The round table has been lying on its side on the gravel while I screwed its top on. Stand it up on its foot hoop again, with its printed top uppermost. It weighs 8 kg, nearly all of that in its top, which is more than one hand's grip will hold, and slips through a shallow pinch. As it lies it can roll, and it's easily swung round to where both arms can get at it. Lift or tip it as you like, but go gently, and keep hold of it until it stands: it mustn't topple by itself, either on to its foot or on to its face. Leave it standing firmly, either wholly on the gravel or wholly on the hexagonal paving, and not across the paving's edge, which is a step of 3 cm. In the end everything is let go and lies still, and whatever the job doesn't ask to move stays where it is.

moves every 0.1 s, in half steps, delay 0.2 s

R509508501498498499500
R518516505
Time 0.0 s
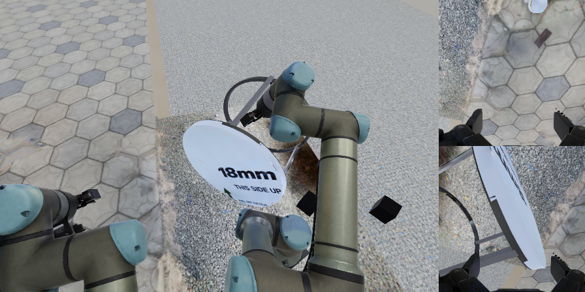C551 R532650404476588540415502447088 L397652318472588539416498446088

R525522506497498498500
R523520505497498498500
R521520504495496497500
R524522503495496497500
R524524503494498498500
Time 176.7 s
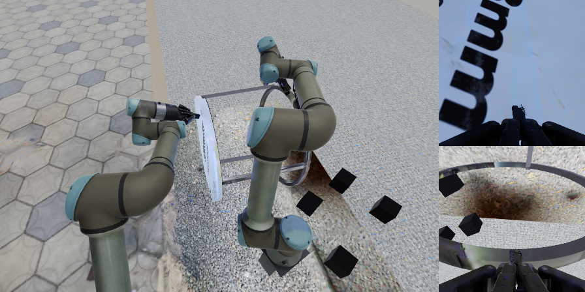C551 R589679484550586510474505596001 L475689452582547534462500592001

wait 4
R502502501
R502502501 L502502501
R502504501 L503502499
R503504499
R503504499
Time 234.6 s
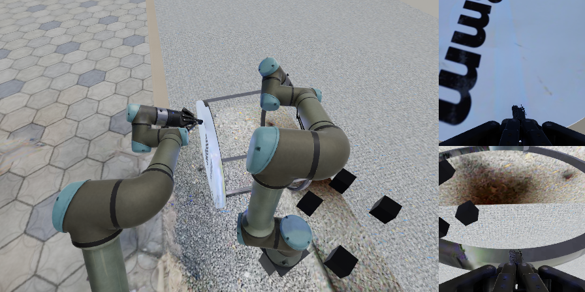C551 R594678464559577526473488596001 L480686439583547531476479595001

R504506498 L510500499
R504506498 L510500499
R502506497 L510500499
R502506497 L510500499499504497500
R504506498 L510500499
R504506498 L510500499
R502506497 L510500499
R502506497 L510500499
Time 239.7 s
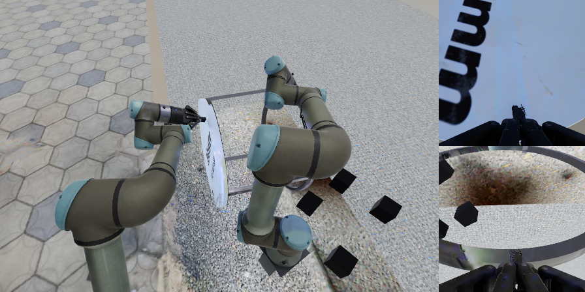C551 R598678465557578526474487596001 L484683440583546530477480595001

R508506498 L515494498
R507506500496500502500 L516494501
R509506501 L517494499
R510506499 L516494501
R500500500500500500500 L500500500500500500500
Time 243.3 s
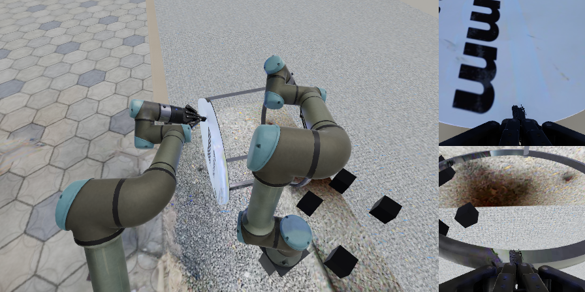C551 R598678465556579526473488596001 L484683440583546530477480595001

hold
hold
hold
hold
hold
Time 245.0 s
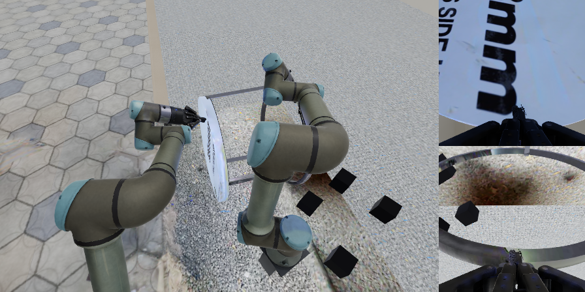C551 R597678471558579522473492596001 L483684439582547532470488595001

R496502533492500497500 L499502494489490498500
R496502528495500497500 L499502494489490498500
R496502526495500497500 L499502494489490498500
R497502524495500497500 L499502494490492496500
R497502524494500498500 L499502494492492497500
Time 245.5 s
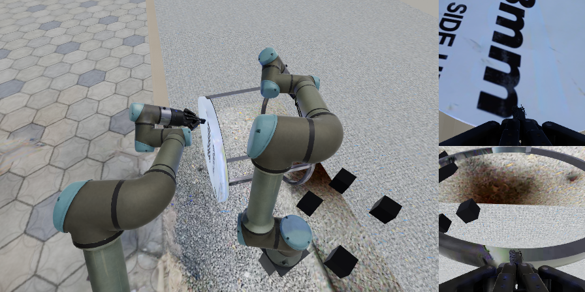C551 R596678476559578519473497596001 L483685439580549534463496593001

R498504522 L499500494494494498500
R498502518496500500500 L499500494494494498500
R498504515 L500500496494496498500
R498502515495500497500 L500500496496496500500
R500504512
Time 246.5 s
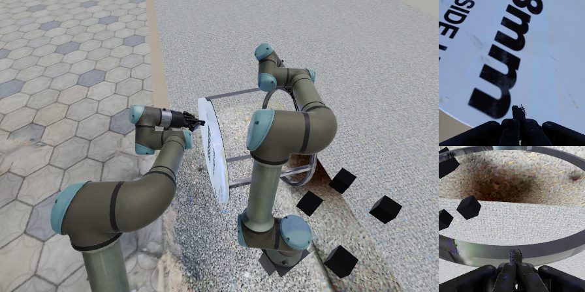C551 R595677483561578515473503596001 L482687437579550536456505590001

R499504509 L501498498498498499500
R500502507 L500498496497496498500
R500504507 L500500496
R498504506
R500504504
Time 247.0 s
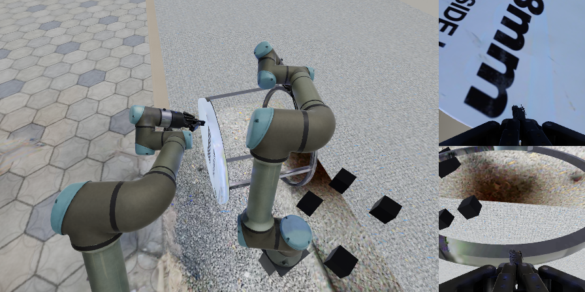C551 R595677485561578514473504596001 L482687437579550536454508588001

R502506504
R503506502
R504508500
R504508500
R504508500
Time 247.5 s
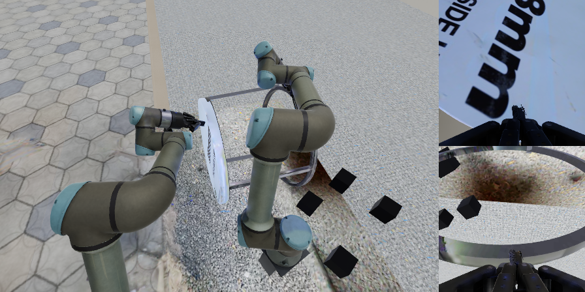C551 R595677486561578514473504596001 L482687437578550536454508589001

R506508499
R506508499
R506510499
R506510499
R506510499
R507510497
R508510498
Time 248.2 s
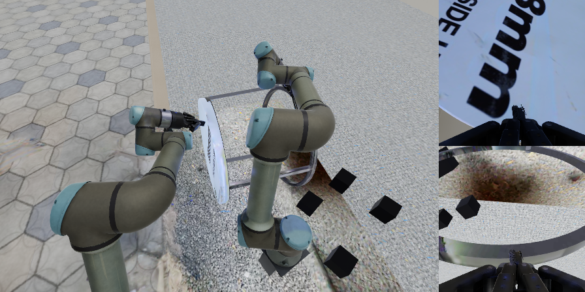C551 R595677486561578515472503596001 L482687437578550536454507589001

R508510498
R508512498
R507512497
R508512498
R507512497
R509514496
R509514496
R509514496
R508514495
R508514495
R508514495
R508514495
R508514495
R508514495
R509514496
R509514496
R508514495
R508516495
R505518496
R505518496
R500500500500500500500
hold
R493492500
R494494501
R496494500
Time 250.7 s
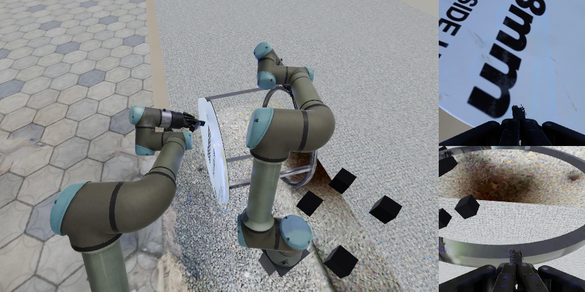C551 R594677486561578515472503596001 L482687437578550536454507589001

hold
hold
hold
hold
hold
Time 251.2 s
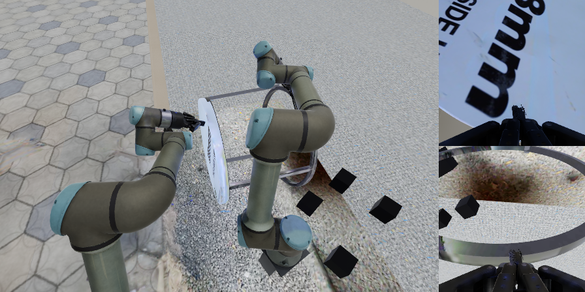C551 R594677486561578515472503596001 L482687437578550536454507589001

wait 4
R499502497
R502502494
R501504491
R503502492
R500502493
R502502494
R500502493
R502502494
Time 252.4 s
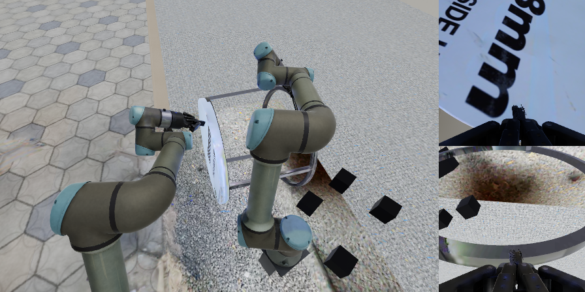C551 R594677484561578515472503596001 L482687437578550536454507589001

R500502496
R500502496
R500502496
R500502496
R500502496
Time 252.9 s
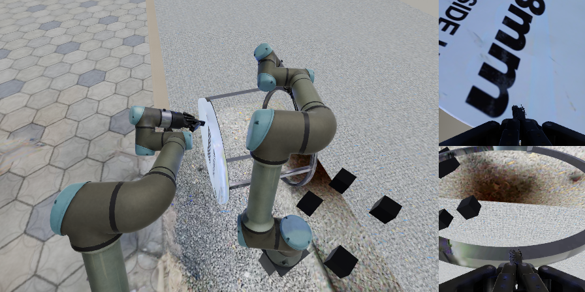C551 R594678483561578515472503596001 L482687437578550536454507589001

hold
R501502498
hold
hold
hold
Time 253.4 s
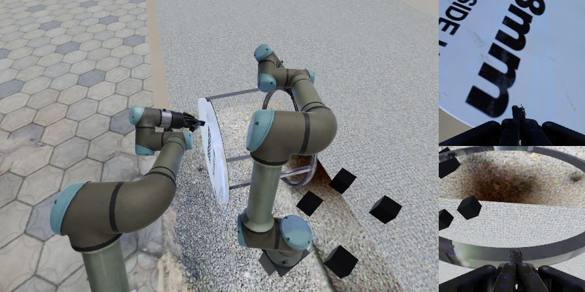C551 R595678482561578515472503596001 L482687437578550536454507589001

hold
R502502501
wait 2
R500504500
R500504500
R500504500
hold
R500504500
R500504500
R500504500
R501504498
R501504498
R501504498
R501504498
R501504498
R501504498
R501504498
R501504498
R501504498
R502504497
R503504492
R503502488
R505502484
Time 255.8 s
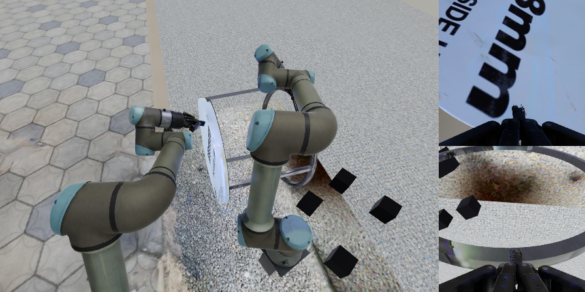C551 R595678482561578516472502596001 L482687437578550536454507589001

R505502484
R504502486
R503502488
R505502489
R505502489
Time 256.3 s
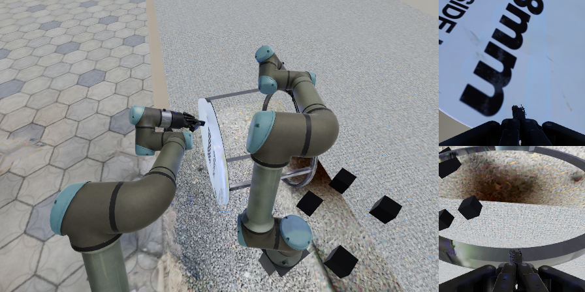C551 R595678479561578516472502596001 L482687437578550536454507589001

R504502490
R504502490
R504502490
R504502490
R504502490
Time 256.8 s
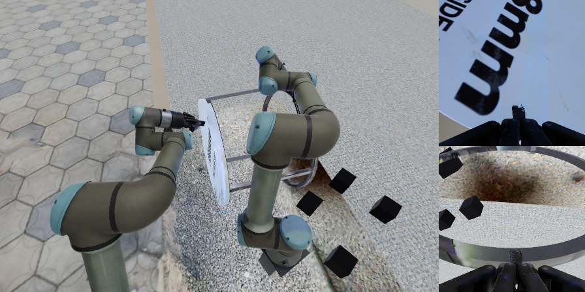C551 R596678477561578516472502596001 L482687437578550536454507589001

R503502492
R503502492
R503502495
R503502492
R503502492
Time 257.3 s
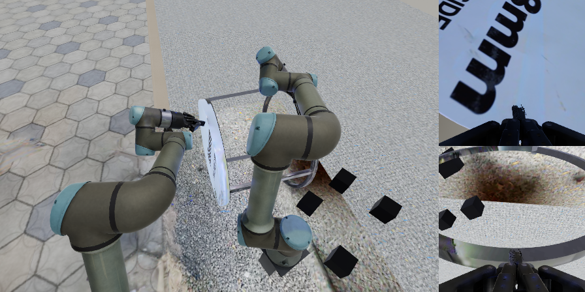C551 R596678476561578516472502596001 L482687437578550536454507589001

R503502492
R504502493
R504502493
R503502492
R503502495
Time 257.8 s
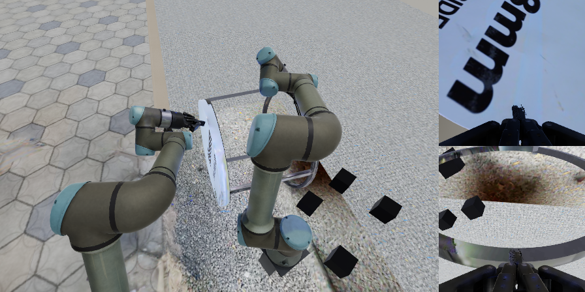C551 R596677475561578516472502596001 L482687437578550536454507589001

R503502495
R503502495
R503502495
R502502497
hold
hold
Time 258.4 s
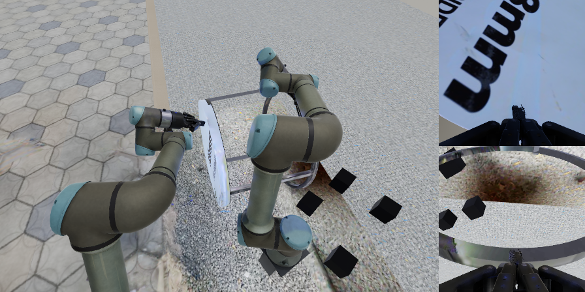C551 R596677474561578516472502596001 L482687437578550536454507589001

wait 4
R502502497
R503502495
R504502490
R505502489
R504502486
R504502486
R505502489
R505502489
R505502489
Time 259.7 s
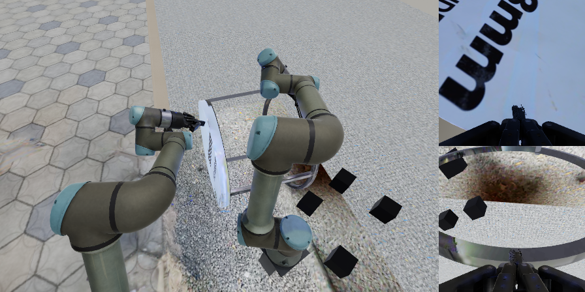C551 R597677471561578516472502596001 L482687437578550536454507589001

R506502487
R505502492
R505502492
R505502492
R506502490
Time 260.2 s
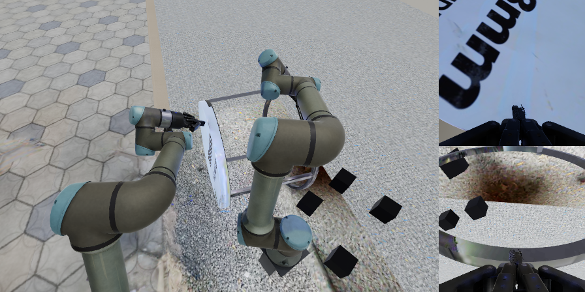C551 R597677470561578516472502596001 L482687437578550536454507589001

R505502492
R505502492
R504502493
R504502493
R504502493
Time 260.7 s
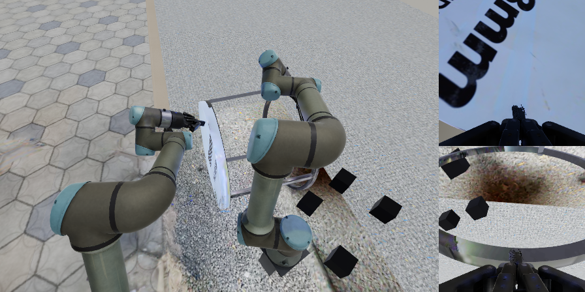C551 R597677468561578516472502596001 L482687437578550536454507589001

R505502492
R505504492
R506502494
R506502494
R506502494
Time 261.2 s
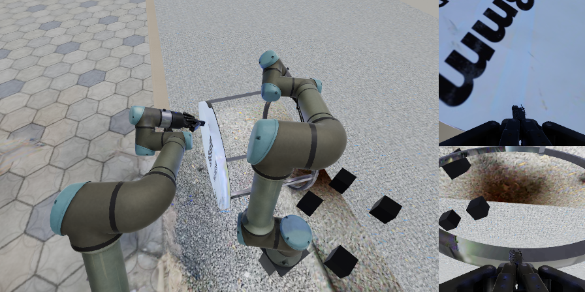C551 R598677467561578516472502596001 L482687437578550536454507589001

R507502493
R506502494
R506502494
R505504496
R505504496
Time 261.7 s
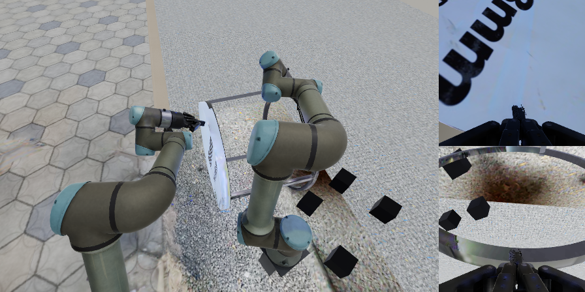C551 R598677466561578516472502596001 L482687437578550536454507589001

R506502499
R506502499
R506502499
R506504499
R506504499
R506504499
R506504499 L502500501
R506504499 L503500502
R504504498 L503500502
R504504498 L503500502
R504504498 L503500502501500503500
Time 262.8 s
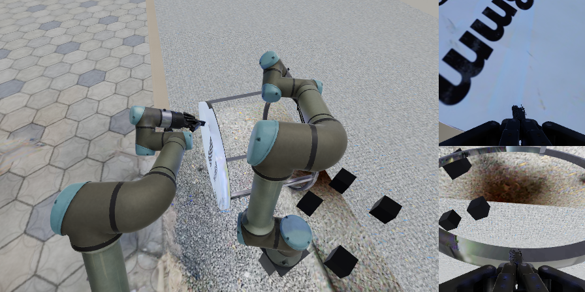C551 R598677466561578516472502596001 L483687437579550536454508589001

R504504498 L503500502
R504504498
R504506498 L502498501
R504506498
R504506498 L502498501
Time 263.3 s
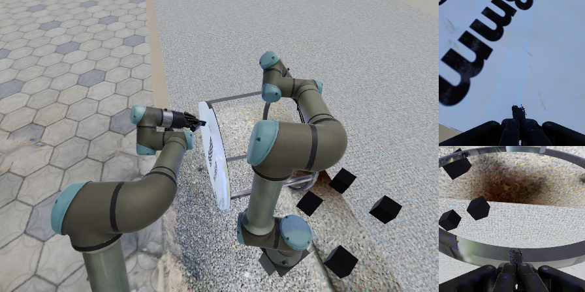C551 R598677466561578516472502596001 L483687437578551536454507589001

R504506498
R504506498 L502498501
R504506498
R504506498 L502498501
R504506498
R504506498
R504506498 L502500501
R504506498 L502500501503500499500
R504506498
R504506498 L501500498
R504506498 L501504498
R504506498 L501504498
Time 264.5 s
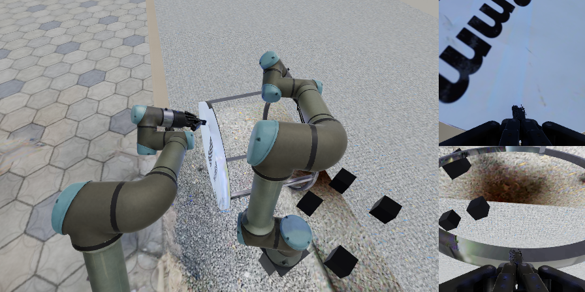C551 R598677466561578516472502596001 L484686438578550537454505589001

R504506498 L501504498
R504506498 L501504498
R504506498 L501504498
R504506498
R504506498
R504506498
R504506498
R504506498 L503502499
R504506498
R504506498
R504506498 L503502499
R504506498 L504502498
R504508498 L506502499
R504508498 L506500499
R504508498 L506500499
R504508498 L506500499
R504508498 L506500499
R504508498 L506500499
R504508498 L506500499
R504508498 L506500499
R504508498 L506500499
R504508498 L506500499
R504508498 L506500499500502500500
R502508497 L506500499
R502508497 L506500499
R502508497 L506498499
R502506497 L506498499
R502506497 L506498499
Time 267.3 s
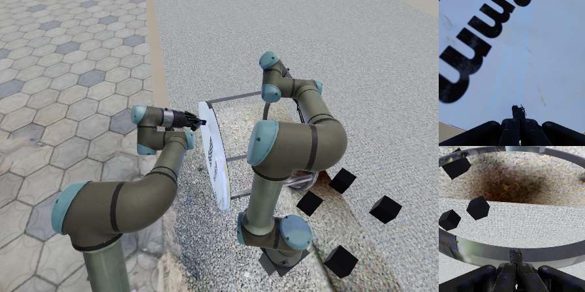C551 R598677466561578516472502596001 L484686438578550537454506589001

R502508497 L507498500501502498500
R502508497 L507498500
R502508497 L508498498
R502506497 L508498498
R502506497 L508498498
R502508497 L507498500
R502508497 L507498500
R502508497 L508498498
R502506497 L508498498
R502508497 L507498500
R502508497 L508498498
R502508497 L508498498
R504508498 L508496498
R504508498 L508496498
R504506498498502503500 L510496499
R506506499 L510496499503502499500
R506508499 L510494499
R506506499 L512494500
R506506499 L512494500
